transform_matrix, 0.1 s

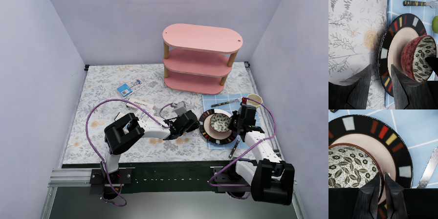R 256 -327 60, 67 -6 -74, -26 -95 -16, 7. L 264 -135 59, 66 -49 -57, 1 -75 66, 31. Camera -184 27 957, 51 1 -86, -1 -100 -2
right matrix: 0.691 -0.261 0.674 0.256 -0.297 -0.953 -0.065 -0.327 0.659 -0.155 -0.736 0.060; gripper: 0.007
left matrix: 0.749 0.009 0.662 0.264 0.441 -0.753 -0.489 -0.135 0.494 0.658 -0.568 0.059; gripper: 0.031

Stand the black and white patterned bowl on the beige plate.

right matrix: 0.707 -0.255 0.660 0.252 -0.293 -0.954 -0.055 -0.326 0.644 -0.155 -0.749 0.056; gripper: 0.000
left matrix: 0.750 0.011 0.661 0.264 0.441 -0.753 -0.488 -0.135 0.493 0.657 -0.570 0.059; gripper: 0.030
